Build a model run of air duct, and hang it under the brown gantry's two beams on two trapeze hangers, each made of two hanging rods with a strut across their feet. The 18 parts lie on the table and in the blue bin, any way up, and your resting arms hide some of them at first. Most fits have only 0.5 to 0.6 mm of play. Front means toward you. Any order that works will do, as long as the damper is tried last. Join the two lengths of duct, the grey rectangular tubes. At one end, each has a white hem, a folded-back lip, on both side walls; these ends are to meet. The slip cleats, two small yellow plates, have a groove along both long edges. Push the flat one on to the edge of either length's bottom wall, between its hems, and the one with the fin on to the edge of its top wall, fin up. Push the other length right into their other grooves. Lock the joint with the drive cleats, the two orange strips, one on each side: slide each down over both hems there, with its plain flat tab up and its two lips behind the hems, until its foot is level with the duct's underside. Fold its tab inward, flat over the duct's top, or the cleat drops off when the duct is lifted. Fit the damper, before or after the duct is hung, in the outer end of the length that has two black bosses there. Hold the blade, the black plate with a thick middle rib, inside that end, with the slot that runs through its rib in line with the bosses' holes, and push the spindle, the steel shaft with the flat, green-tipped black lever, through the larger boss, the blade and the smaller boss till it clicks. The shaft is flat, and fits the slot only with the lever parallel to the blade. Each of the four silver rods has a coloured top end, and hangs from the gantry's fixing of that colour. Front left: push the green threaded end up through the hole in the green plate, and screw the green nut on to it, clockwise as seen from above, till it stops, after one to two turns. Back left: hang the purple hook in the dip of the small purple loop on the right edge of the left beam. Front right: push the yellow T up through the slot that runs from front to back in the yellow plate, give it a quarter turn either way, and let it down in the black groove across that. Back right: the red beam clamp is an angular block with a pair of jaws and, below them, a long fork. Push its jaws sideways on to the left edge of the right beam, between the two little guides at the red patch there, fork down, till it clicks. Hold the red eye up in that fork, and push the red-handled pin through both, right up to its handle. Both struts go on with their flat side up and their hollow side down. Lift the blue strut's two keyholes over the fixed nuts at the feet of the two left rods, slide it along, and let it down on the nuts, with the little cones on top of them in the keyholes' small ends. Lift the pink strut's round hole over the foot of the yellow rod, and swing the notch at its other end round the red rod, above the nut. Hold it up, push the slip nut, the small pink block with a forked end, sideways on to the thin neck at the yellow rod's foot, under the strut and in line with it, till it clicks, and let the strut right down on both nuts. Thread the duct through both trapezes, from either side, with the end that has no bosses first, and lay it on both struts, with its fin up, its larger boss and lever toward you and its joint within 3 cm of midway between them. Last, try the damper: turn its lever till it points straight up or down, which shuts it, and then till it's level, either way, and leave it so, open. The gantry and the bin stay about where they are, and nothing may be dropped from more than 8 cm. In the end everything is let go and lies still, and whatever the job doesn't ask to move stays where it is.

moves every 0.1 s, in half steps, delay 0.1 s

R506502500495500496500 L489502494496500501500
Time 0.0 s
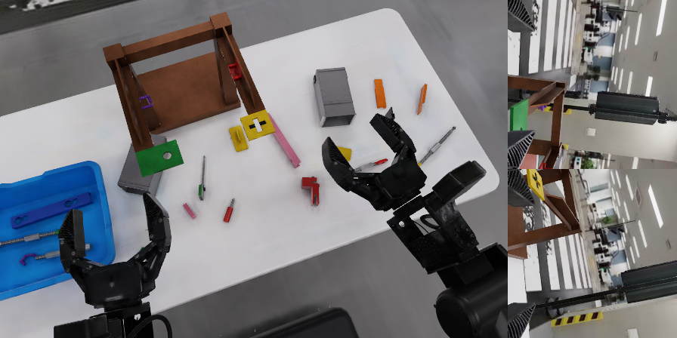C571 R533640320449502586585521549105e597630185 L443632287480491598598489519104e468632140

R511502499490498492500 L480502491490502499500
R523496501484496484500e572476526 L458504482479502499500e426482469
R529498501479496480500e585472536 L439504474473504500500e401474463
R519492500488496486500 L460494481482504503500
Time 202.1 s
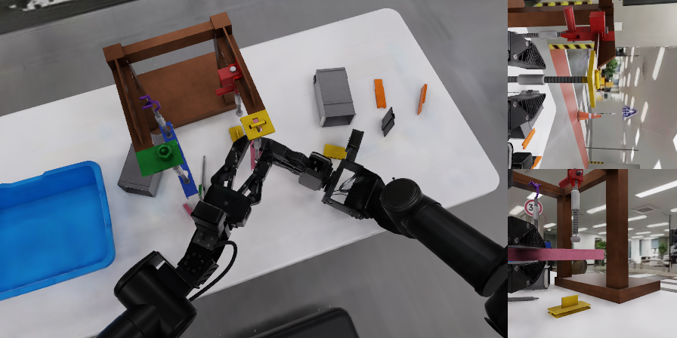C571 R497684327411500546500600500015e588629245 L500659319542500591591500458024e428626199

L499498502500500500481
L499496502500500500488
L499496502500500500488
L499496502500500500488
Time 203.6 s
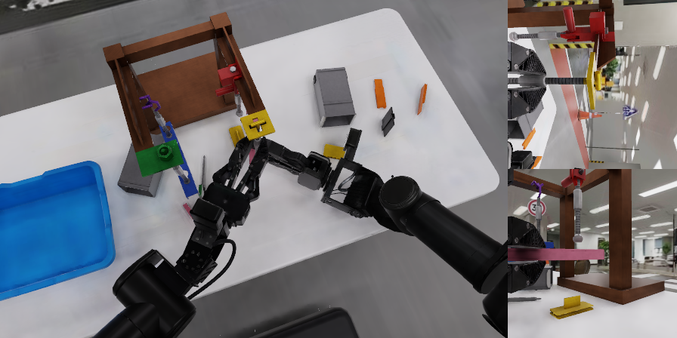C571 R496684327410501544501600500015e587629246 L500659319542500591591500458013e428625200

R501486503
R501484503
R503484503
R501486503
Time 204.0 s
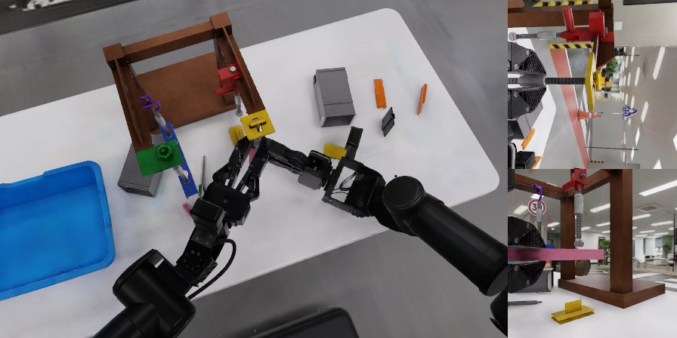C571 R496682327410501544501600500015e590629244 L500659319542500591591500458013e428625200

R499488504 L501504498
R498490506 L501506498
R498490506 L501504498
R499490504 L501504498
R499490504 L501504498
R499490504 L500504500
R499492504 L500504500
R499494504 L501506498
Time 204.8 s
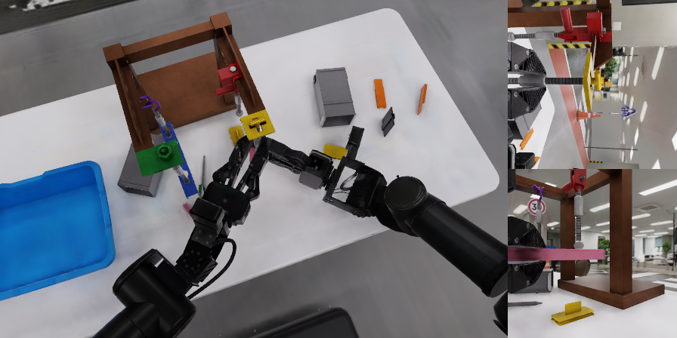C571 R496682327410502544501600499015e590629244 L500658319542499591591500458013e428625200

R499494504 L501506498
R499496502 L501506498
L501508498
L501508498
R499494502504500501490 L501508498
R499490504506500502490 L501508498
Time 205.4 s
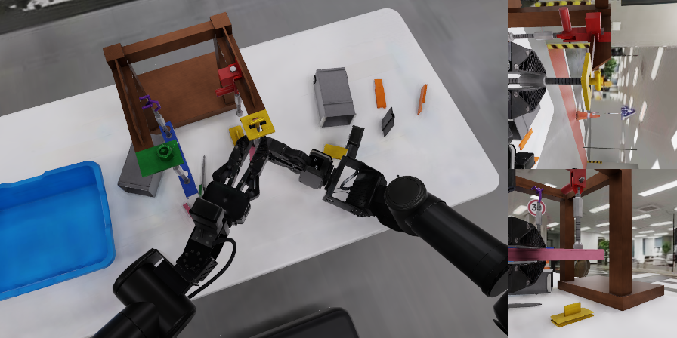C571 R496681327410501544501600500014e590629244 L500658319542499591591500458013e428625200

R497488503508500502490 L499510497
R497486503510500501490 L499512496
R496486501510500501490 L499514496
R495484503512500502490 L499516496
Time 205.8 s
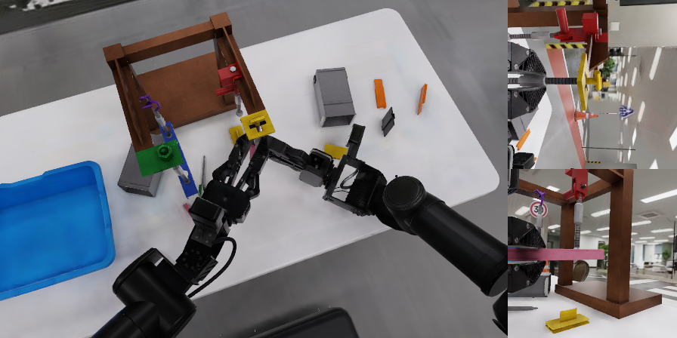C571 R496680327410498544501600505014e590629244 L500657320542498591591500458013e428625200

R496484501510500503490 L500518494
R494484500506500502490 L500520494
R494482500 L499520496
R494482500 L500522494
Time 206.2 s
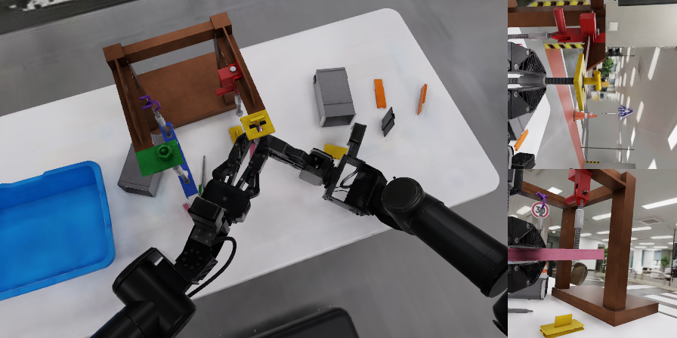C571 R496678328411496545501599510014e590629244 L500656320542497591591500458013e428625200

R494480498 L500522494
R494480498 L500524494
R493480496 L500524494
R493482496 L499526496495500503490
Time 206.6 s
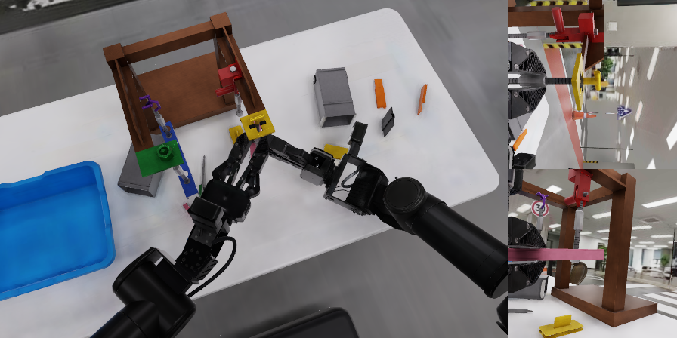C571 R497678328411497545502599510014e592629243 L500655320542497591591500458013e428625200

R492482493 L499526496494500504490
R490484491 L499528496494500504490
R490484491 L500528494494500504490
R490484491498498506490 L499528496494500504490
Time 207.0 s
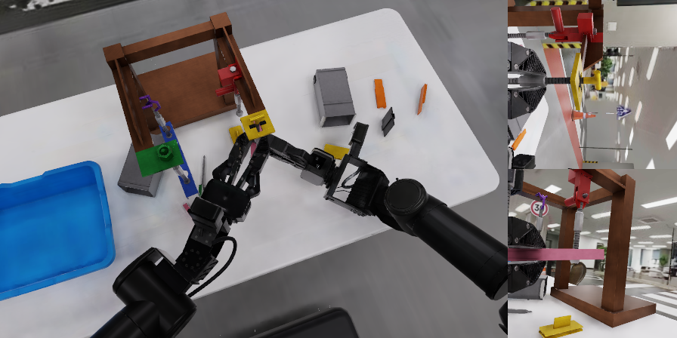C571 R497677328411497545502599511014e592629243 L500655320542496591591500458013e428625200

R489484494492498504490 L499528496494500504490
R490484499488498504490 L499528496494500504490
R490482499494498504490 L499528496494500504490
R490482497 L500528494494500504490
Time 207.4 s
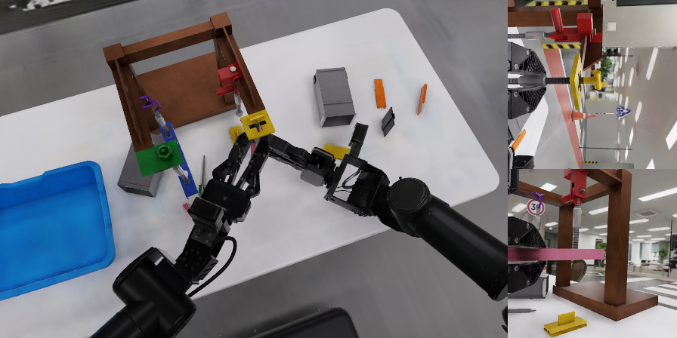C571 R497678328411500546502600504014e593629242 L500655320542496591591500458013e428625200

R490482497 L500530494492500504490
R490482497 L500530494492502504490
R490482497 L500530494495502503490
R490482497 L500530494495500503490
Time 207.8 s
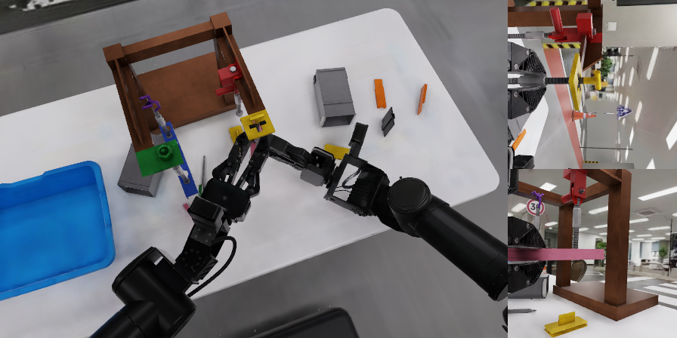C571 R497678328411500546502600504014e593629242 L500655320542496591591500458013e428625200

R490484497 L500532494492500504490
R490486497 L500532494492500504490
R490486497 L500532494492500504490
R490486497 L500532494492500504490
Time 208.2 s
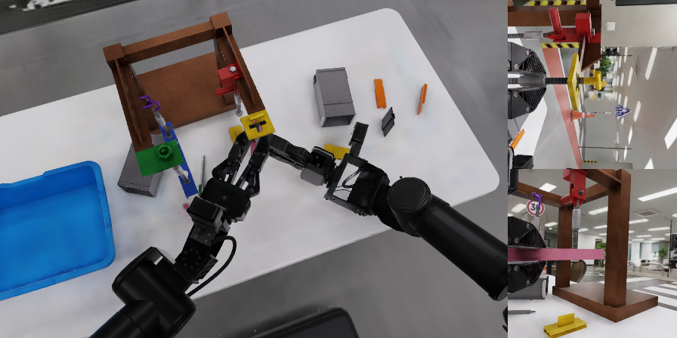C571 R497677328411500546502600504014e593629242 L500654320542496591591500458013e428625200

R490490497 L500532494492500504490
R490494497503498503490 L500534494492500504490
R491498495505498504490 L500534494492500504490
R493502496 L500534494492500504490
R493506496 L500534494492500504490
R493508496504498501490 L501534492492500504490
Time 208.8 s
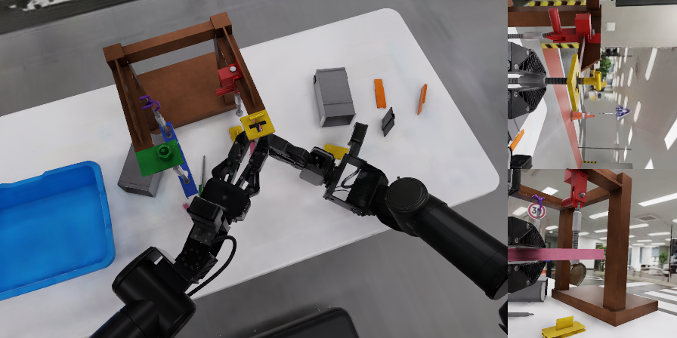C571 R497677328411497546500600507014e592629243 L500654320542496591591499458013e428625200

R493506496 L501532492494500504490
R495506496 L501532492494500504490
R495504496 L501530492492502504490
R495504496 L501530492493502502490
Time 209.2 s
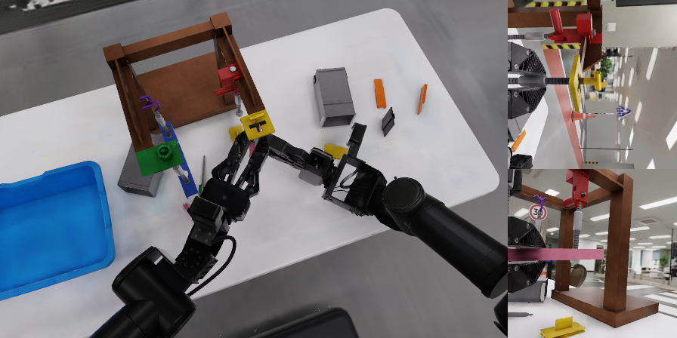C571 R496677328411496545499600508014e591629243 L500655320541496591591500459013e428625200

R497504497 L502528492495500503490
R497504497 L502528492495500503490
R497502497 L501528492493500502490
R497502497 L501528492493500502490
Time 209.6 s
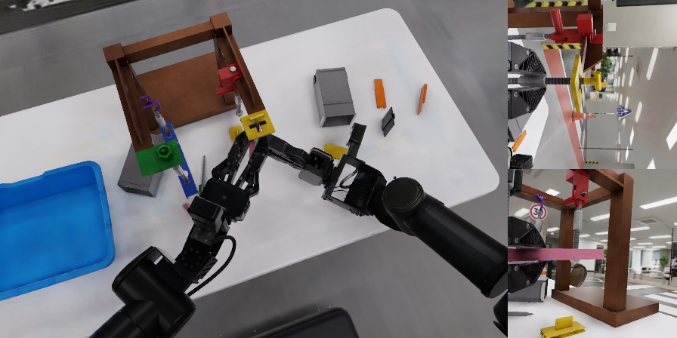C571 R496678328411496545499600508014e590629244 L500655320541496591591500459013e428625200

R497502497 L502528492495502503490
R494504494 L502528492495502503490
R492504491501498498490 L501528492494500504490
R490504491503498499490 L503526490494500504490
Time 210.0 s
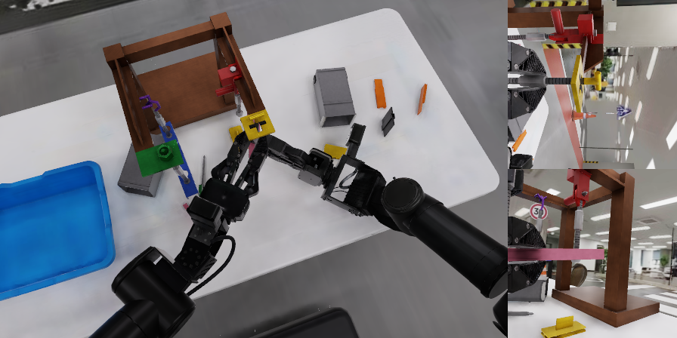C571 R496678328411496545500600509014e590629243 L499655320542496591591500458013e428625200

R489504488 L503526490493502502490
R490502491503500499490 L505526491493502502490
R494500494 L507524492
R495496496 L507522492
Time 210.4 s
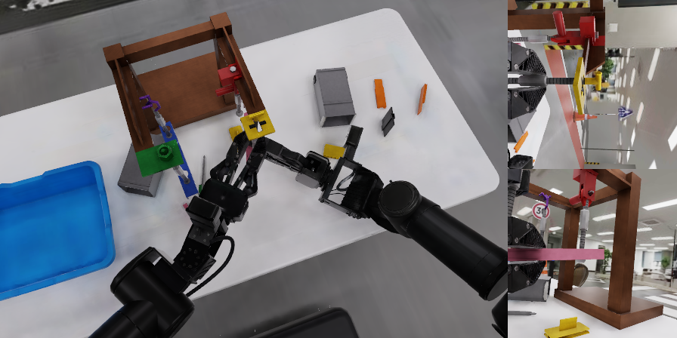C571 R494678326411495545500599511014e590630243 L499656320541497591591500459013e428625200

R497494497 L507522492
R499492497 L509522492
R501490498 L509522492
R499490497 L509522492
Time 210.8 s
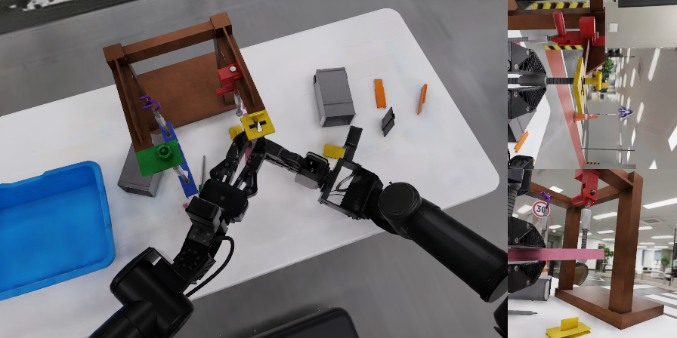C571 R494678325411496545501599510014e591630242 L499656320541497591591500459013e427625200

R499492496 L507524492
R499492496 L506524494
R497492495 L506524494
R497492495497500501490 L506524494
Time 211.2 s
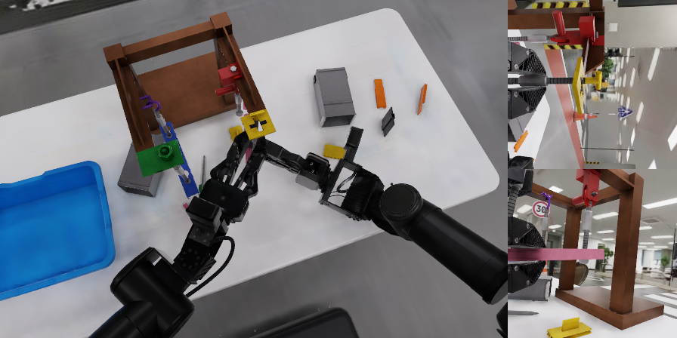C571 R494678325411496545501599511014e592630241 L499656320541497591591500459013e427625200

R497492495 L506524494
R498492499493498502490 L506524494
R497492503487498502490 L506526494
R497490503492500499490 L504526493
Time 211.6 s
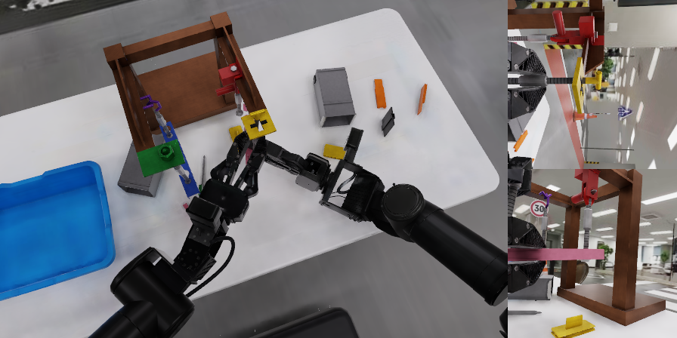C571 R494678325411499545502600505014e592630241 L499655320541497591591500459013e427625200

R499488504 L504524493
R499488504 L506524494
R499488504 L506526494
R499488504 L506526494
